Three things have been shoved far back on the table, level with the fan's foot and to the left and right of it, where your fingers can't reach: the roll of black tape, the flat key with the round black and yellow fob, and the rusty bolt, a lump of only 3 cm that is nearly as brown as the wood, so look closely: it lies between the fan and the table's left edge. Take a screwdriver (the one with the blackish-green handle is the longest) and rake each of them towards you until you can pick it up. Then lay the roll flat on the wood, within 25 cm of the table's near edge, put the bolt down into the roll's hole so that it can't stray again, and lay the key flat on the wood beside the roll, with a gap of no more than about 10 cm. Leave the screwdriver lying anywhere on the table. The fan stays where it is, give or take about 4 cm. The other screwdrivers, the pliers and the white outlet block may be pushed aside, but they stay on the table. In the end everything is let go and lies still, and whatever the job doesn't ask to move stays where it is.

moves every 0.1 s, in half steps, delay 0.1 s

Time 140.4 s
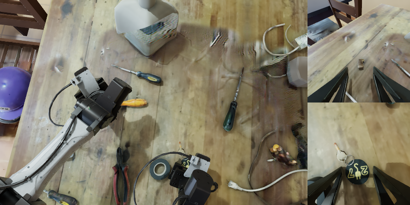C577 R539684236520584551593500462068 L453673305454562563581501558057

R510492511508502497500
R506492511506500498500
R505494509
R505494509
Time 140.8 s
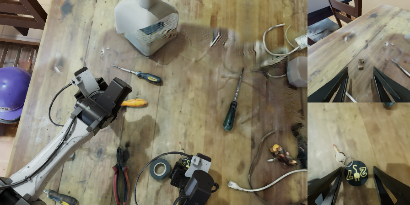C577 R540684237521583552592500461068 L453673305454562563581501558057

R503494508
R502494506
R502494506
R502494506
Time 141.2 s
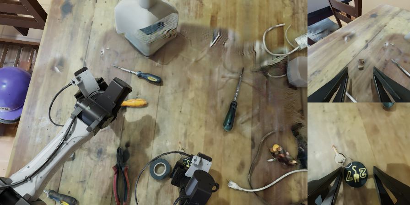C577 R540684237522582553592500461068 L453673305454562563581501558057

R501494504
R501494504
R501496504
R501496504
R501496504
R501496502
R501496502
R501496502
R501496502
R501496502
R501496502
R501496502
R501496502
R501496502
R501496502
R501496502
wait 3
R504468501 L493514511500504500500
R508440497500502500500 L488526519500508500500
R511422496500504500500 L486532526502510499500
R522426486496508501507 L487522534505510496494
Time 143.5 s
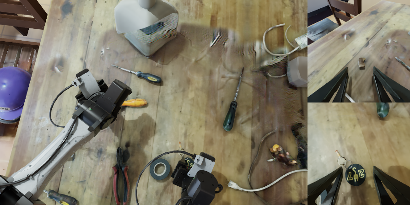C577 R543672239525578557592500460070 L451680305454563563583505556055

R530444470489512504507 L491508539508508493494
R533462461485514505500 L497498537510508492500
R538466459486516507508 L501498532508506493494
R546464458488518507508 L501502525506504494494
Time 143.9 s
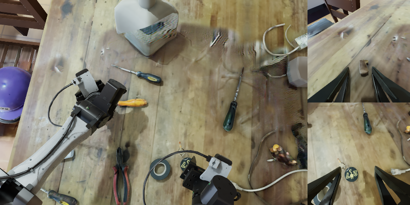C577 R549662237528579554588500453078 L449684308456562565584503554049

R553462459489520506505 L499506522504502494500
R554460461489520506509 L498508518
R553458464489518506508 L496508512
R547462466491516505505 L495508510
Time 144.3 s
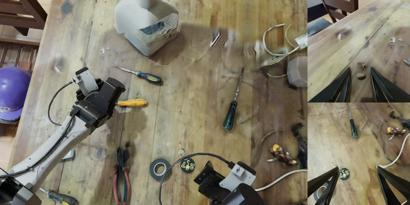C577 R560653233534580549582500443089 L449683310458562566585501553046

R530480472491512505500 L497510510
R521492475490510508508 L497510510
R518496479490508508508 L497510510
R523492481492508507505 L496508508
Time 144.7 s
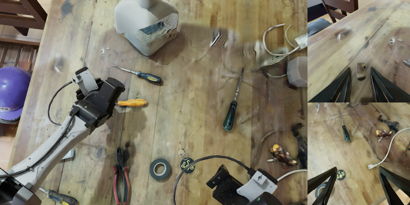C577 R567646229537580546577500437097 L449683310458562566585500553046

R522498484491508505500 L498508507
R514508486490506508500 L501508504
R511512490490504508500 L503510501
R511512490492504507500 L501512497
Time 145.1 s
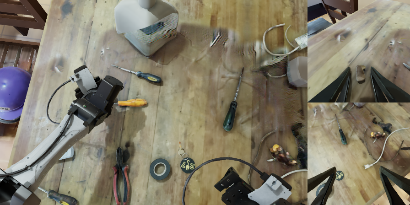C577 R570643228538581544575500434097 L449683312459562567585499553046

R512512491494504506500 L499514496
R510510492493504505500 L501508496
R511510494493504505500 L501504497
R508512497493502505500
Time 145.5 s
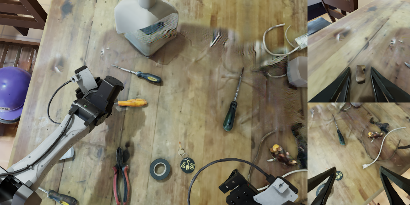C577 R571641227539581543574500432097 L449684311458562566585500553046

R505516496494502506500
R501520497494502506500
R501522497493500505500
R500520500495500504500
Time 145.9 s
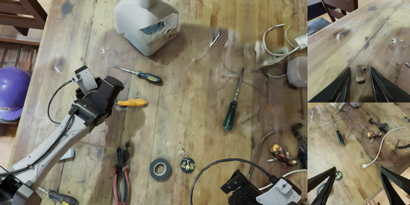C577 R572641226539582543573500432097 L449684311458562566585500553046

R500520500495500504500
R500518500495500504500
R500512500
R500506500
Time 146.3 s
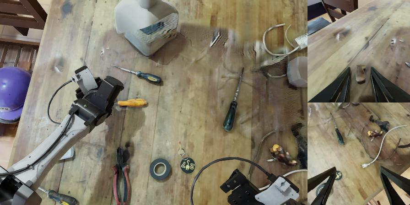C577 R572643226537583541573500432097 L449684311458562566585500553046

hold
hold
hold
L500500500502500499495
L498500501502500499495
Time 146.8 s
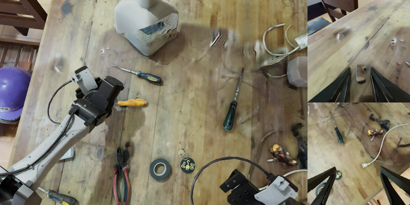C577 R572644226537583541573500432097 L449684311458562566585500553044

L498500501502500499492
L500500500500500500492
L499500498500500500492
L499500498500500500492
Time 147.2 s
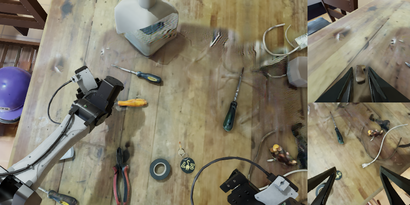C577 R572643226537583541573500432097 L449684311458562566585500553033

L497500499500500500492
L499498498500500500492
L499498498500502500492
L501498497498502501492
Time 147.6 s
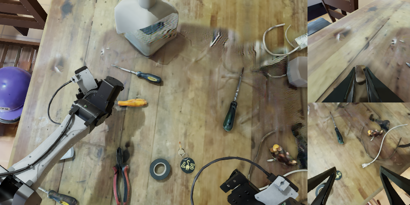C577 R572643226537583541573500432097 L449684312458561567584500554022

L501500497497502499492
L503500497497502499495
L501498497497502499495
L507456491497502499506
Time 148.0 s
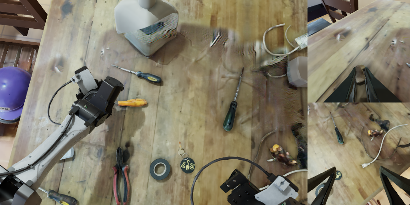C577 R572643226537583541573500432097 L449684312458561567584500553021

L511414483
L521392469496508499500
L531370468501512497500
L550380456503524497500
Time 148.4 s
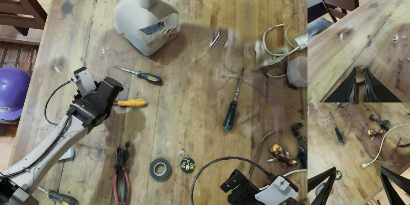C577 R572643226537583541573500432097 L449678307459565564586504551021

L560410442500532500500
L545448454498528501500
L550468461498530501500
L553472459499532498500
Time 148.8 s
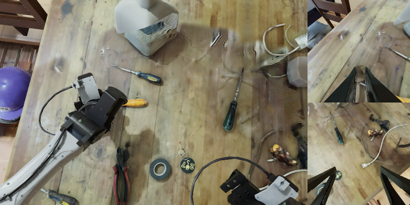C577 R572643226537583541573500432097 L458672295470570565594509533021

L546466468501528497500
L552452468504530494500
L566444464505534492500
L556450467506528494500
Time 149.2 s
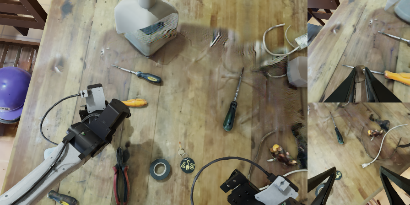C577 R572643226537583541573500432097 L462672288478573565597511520021

L561452463504532492500
L562456460502534493500
L550460467502528495500
L557456463502530493500
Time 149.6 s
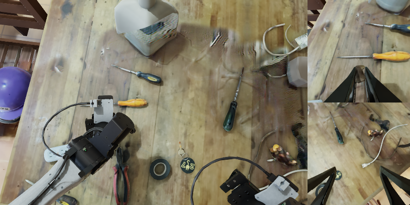C577 R572643226537583541573500432097 L470671279489577563599512502021

L563456458500534494500
L554458466502528493500
L558458460500532494500
L560462453498534494500
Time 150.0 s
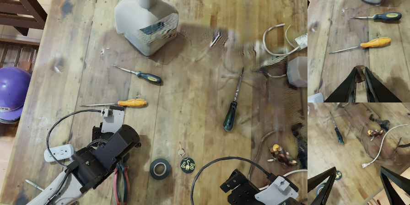C577 R572643226537583541573500432097 L477670271500580560598511486021

L550464461501530496500
L556462454499532496500
L558462449496534495500
L549464459498528494500
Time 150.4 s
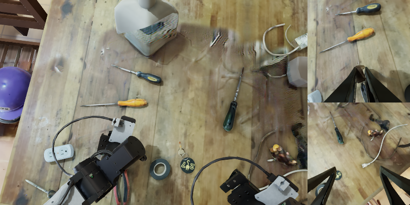C577 R572643226537583541573500432097 L486670261510584553594510466021

L553462453498532494500
L556462448496534495500
L548464455499530496500
L554464449496532495500
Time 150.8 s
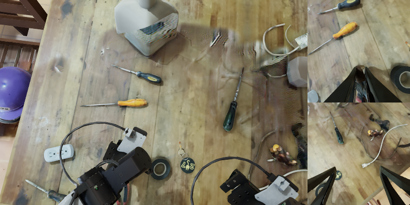C577 R572643226537583541573500432097 L492670251518587546587509451021

L559460447496534495500
L553456459497528492500
L561452457497532491500
L566454453497534491500
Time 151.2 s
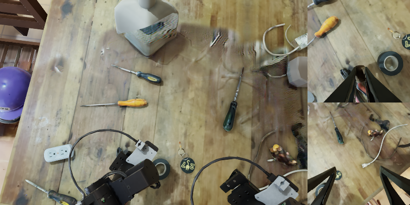C577 R572643226537583541573500432097 L498669242523590537577506437021

L559458462499530492500
L560468459497530492500
L555480465496528495500
L553488470496524495500
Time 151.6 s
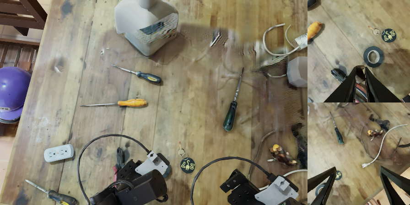C577 R572643226537583541573500432097 L505666235530591529567501426021

L543494482499518496500
L535510492499512498500
L532516501501508497500
L534516507503506497500
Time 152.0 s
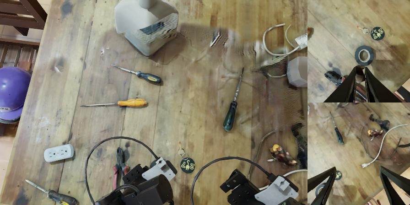C577 R572643226537583541573500432097 L508667232531592525562500422021

L534512507503506497500
L538506510504504494500
L538502510505504492500
L535504509505504492500
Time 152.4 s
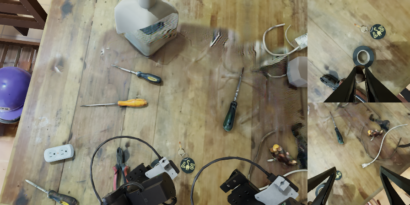C577 R572643226537583541573500432097 L509671232530592523561500420021

L535504509505504492500
L534502511506502494500
L532498512506502494500
L530494513505500492500
